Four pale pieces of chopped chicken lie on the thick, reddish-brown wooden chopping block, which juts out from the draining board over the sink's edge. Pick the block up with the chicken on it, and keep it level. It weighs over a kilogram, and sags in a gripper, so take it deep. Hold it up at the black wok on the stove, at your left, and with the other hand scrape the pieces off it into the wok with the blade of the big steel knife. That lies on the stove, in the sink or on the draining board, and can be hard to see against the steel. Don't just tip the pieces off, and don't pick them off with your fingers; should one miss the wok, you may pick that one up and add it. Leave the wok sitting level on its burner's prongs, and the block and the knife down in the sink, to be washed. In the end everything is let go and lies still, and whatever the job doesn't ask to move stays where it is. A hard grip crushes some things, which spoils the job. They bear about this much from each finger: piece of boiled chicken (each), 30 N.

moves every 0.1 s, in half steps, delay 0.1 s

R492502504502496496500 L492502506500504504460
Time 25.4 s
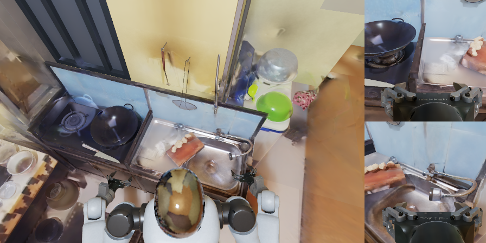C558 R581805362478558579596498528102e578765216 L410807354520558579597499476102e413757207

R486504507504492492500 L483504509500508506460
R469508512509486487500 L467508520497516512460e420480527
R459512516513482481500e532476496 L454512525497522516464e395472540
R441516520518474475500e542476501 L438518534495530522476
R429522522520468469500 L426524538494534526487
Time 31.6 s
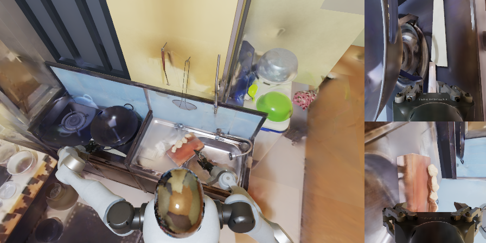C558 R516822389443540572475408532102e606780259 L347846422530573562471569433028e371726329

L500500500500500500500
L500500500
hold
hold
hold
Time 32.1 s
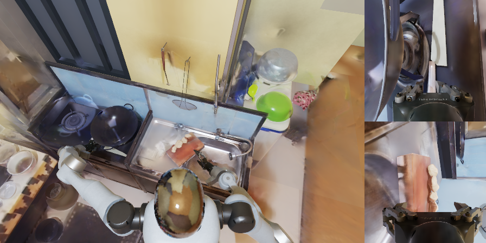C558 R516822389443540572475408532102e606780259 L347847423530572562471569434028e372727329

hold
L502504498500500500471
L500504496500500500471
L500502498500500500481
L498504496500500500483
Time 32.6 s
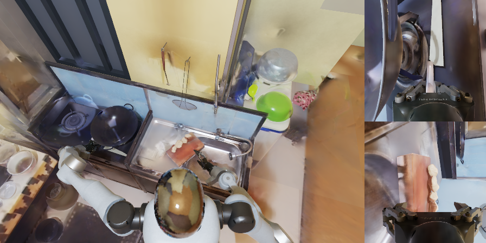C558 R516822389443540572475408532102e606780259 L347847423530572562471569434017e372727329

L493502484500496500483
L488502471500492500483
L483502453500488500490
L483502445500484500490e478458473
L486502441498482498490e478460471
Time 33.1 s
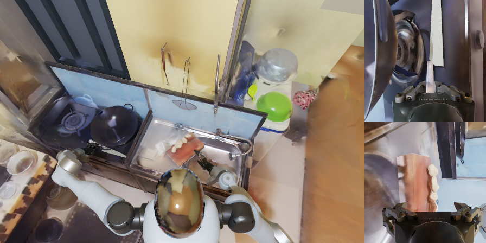C558 R516822389443540572475408532102e606780259 L343847417525572565475569432017e368723325

L488502441498484498490
L489502449498486498490
L492502459500490498490
L499502478
L501502490
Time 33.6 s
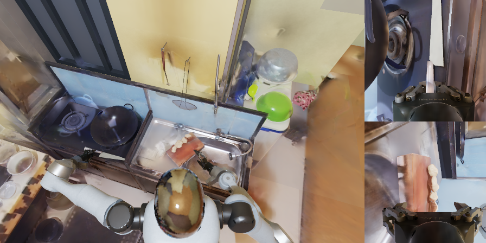C558 R516822389443540572475408532102e606780259 L340847406518572567484569430017e364716318

L500502496
L500502496
L500502496
L500502496
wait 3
R498514502 L500498498492500500515
R498530504 L502496500484502499515
R496554504502498502500 L504494502484504499513
R496568506 L504494502484504501505
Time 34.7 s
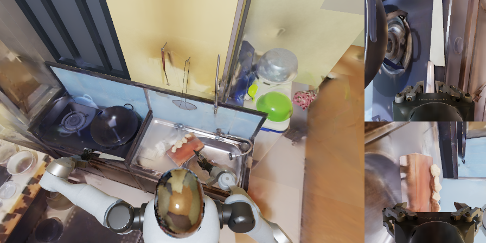C558 R516826390443539572476408531102e605781260 L340847405519576562484565425028e364714318

R498558504 L502496502490500501500
R493552510502502502500 L506496502484502501500
R489558515506500504500 L510496501476504499500
R483558519506500506500 L514496503470506498500
R480538529508500506500 L510496505470506500500
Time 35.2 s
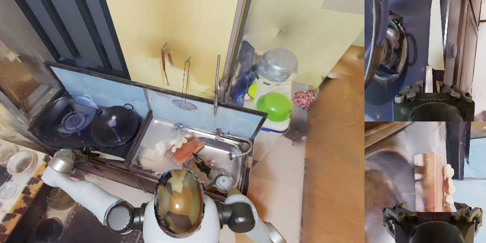C558 R514840392441535573478406527102e599786262 L342847403521586546482550415031e367712323

R474518532509500509500 L512498507472506500500
R476510535509500509500 L511498509474504500500e522520531
R485506521506500504500 L505498510486502501500e509518513
R487504519504500502500 L503496512492502500500
R485500519506500504500 L502498504492502500500
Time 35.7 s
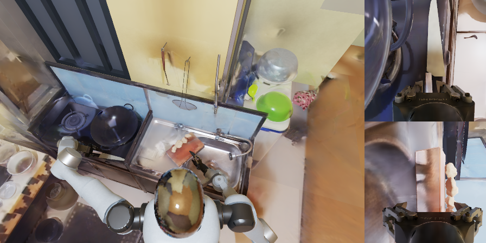C558 R509844399440526575484404521102e593791267 L346848402523594525479529407031e372715331

R485498521506500506500 L503498510494502502500
R489502515 L503498510
R491502513504500502500 L503496510
R491500511 L502496508
R491502509504500502500 L502496508e494510492
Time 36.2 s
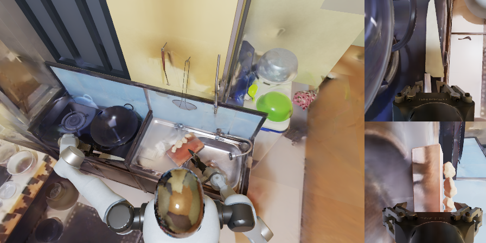C558 R506844402439521576487402517102e589794270 L346848402522595520477525406031e373716333

R491498511 L504496508e492510492
R491500511504500502500 L503498510
R493500512 L502500504
R498502506
hold
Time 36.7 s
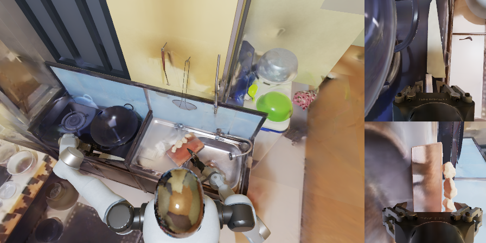C558 R504844404439518577489402514102e587795272 L347848403523595521478526406031e373717332

hold
hold
hold
hold
R500498500500500502480 L500504502498500500490
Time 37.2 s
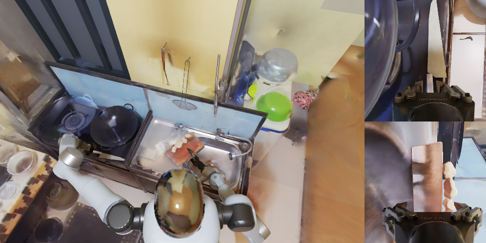C558 R504844405439518577489402514102e587795272 L347847403522595521478526406031e372717331

R500498500500500502480 L500508502498500500490
R500500500500500500460 L502504504500500500471
R500500500500500500460 L502502502500500500476
R500500500500500500460 L502500502500500500484
R500498502500500500460 L504500502500500500484
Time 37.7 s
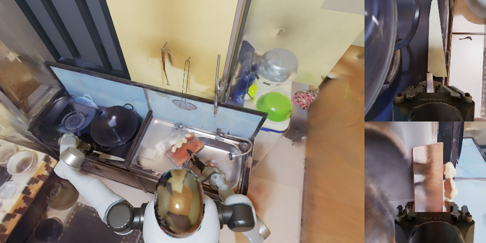C558 R504844404439518577489402514065e587795272 L346848403522595520478525406016e373718332

R500498502500500500460 L504500502500500500484
R500498502500500500460 L504500500
L498484492
L495468484
L486448473506496496490
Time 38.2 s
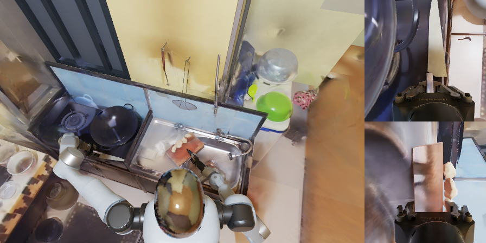C558 R504844405439518577489402514065e587795272 L346847402522596520477525406016e371716329

L488440463512492495490
L489442453518486493490e432454368
L501446452525482489490e432480338
R500484500504500504490 L509448458527482488490
R500468500510500507490 L512450465527484490490
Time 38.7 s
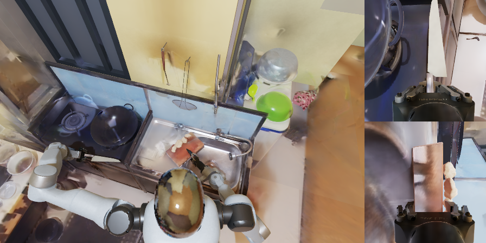C558 R504844405438518577489402514064e587795272 L340833390522591535489538408016e359709302

R500448500513500511460 L510452471525486491490
R502440500515500513460 L514454475525486489490
R494426502517500513460 L515440489531484492490
R486408507519498515460 L507428488534482498490
R466400506515496513460 L513426481536482502490
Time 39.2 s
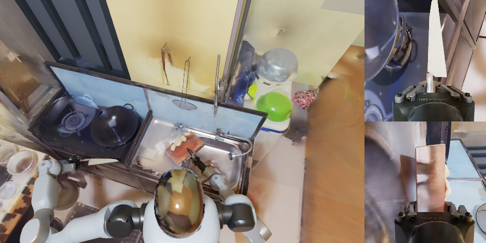C558 R504835404437507577496400506055e588794270 L339823380519580556504556418016e360736258

R454398505511494509490 L519428479536482506490
R440392504508494506490 L536420498539484516490
R432386504508492506490 L549416511541484525490
R426384504509492509490 L571418526538488530490
R424388505509492509490 L578424537536490534490
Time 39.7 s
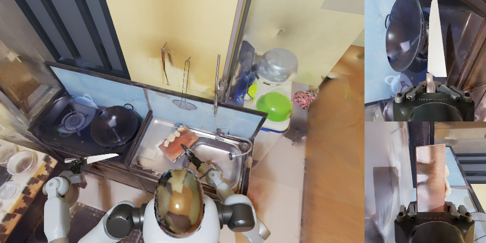C558 R492818404433504574498400503055e586795272 L343806378497560580507580441016e377753233

R415402509508492506490 L585428545536492534490
R411410513508492506490 L584430543536490534490
R405422514508494506490 L583428545534488534490
R403432516508494506490 L585430545532488532490
R399450520506494506490 L587426551531482522490
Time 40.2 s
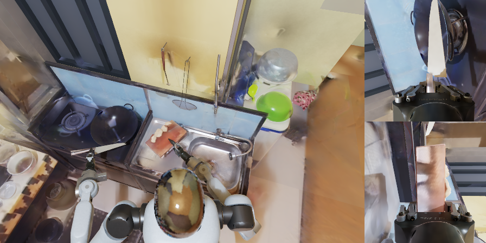C558 R472804406429503571498400502055e578799280 L359790387471529591483592465016e389764229

R400462524506496506490e454510569 L589430555527476512490
R400470524506496506490e457506574 L590430562520472493490e537610612
R398470522506494504490 L586436563515468479490e563628646
R396468522506494506490 L575438557514470475490
R396466524506496506490e447494575 L565446550512476475490
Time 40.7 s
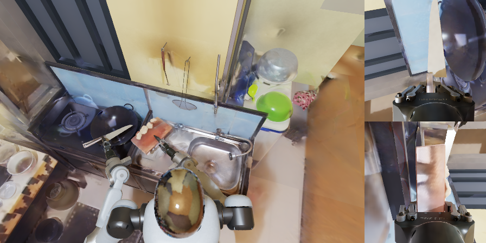C558 R448803411427502568499400502055e565801294 L378776399446516583490597476016e398785251

R398468524506496504490e455488583 L544464537507484480490e612570603
R396468522506494504490 L530474528505488486490e600546576
R396466522506496506490 L511488513502492494490
R398466522506496506490e441476575 L508492508
R409466521506496504490e472460602 L500496502e552512499
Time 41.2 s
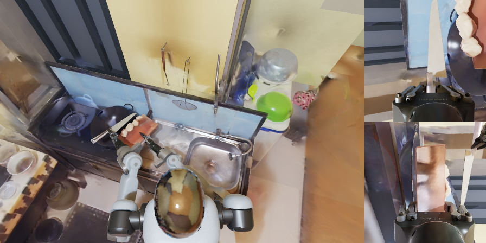C558 R425803417425502566499400502055e552799310 L386770406439520576505598479016e419800272

R419466517508496502490 L500494502e564514500
R435466512508496502490
R445466507508494502490 L496492500
R468466502510496503490
R482464499510498503490 Le526504500
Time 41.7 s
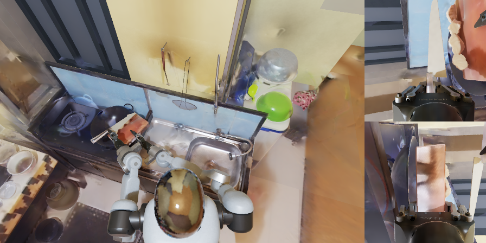C558 R411803421424502565499400503056e548789332 L386770406438519576505598480016e425801272

R490468497506498506490 Le524504499
R490468497506498506490
R490466499506498506490
R492466500506500504490
R492472500504500504490
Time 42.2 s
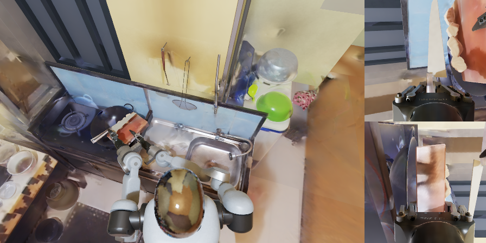C558 R410802421423501564499400501056e548787334 L386769406438519576505598480016e427802273

R494480500
R498490500
hold
hold
hold
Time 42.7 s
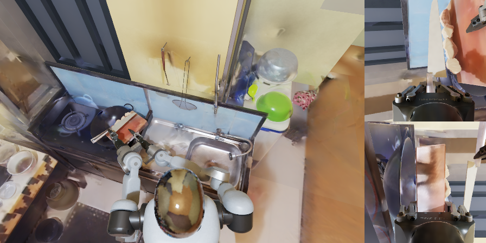C558 R409799421423499564501400500056e548787334 L386769406438519576505598480016e428802272

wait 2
L500518500
L500534500
L500560500
L500564500
L498558500e522500473
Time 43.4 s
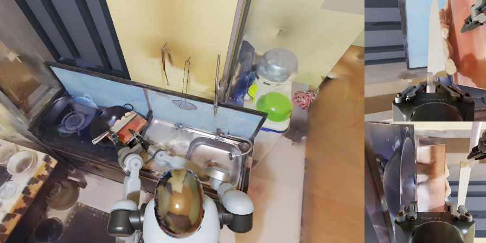C558 R409799421423499564501400500056e548787334 L386774406438517577505598481016e428801269

L498552500e523500477
L483534511
L471522520
L462506528
L460506528
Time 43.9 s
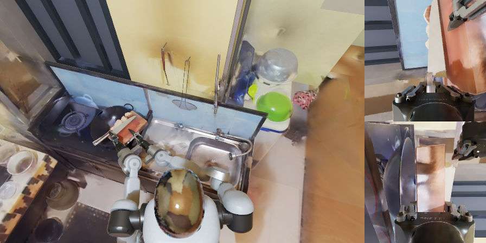C558 R409799421423499564501400500056e548787334 L382782409438519577505598480016e430802268

L460506528
L462506526
L477506517
L479506515
L479506517
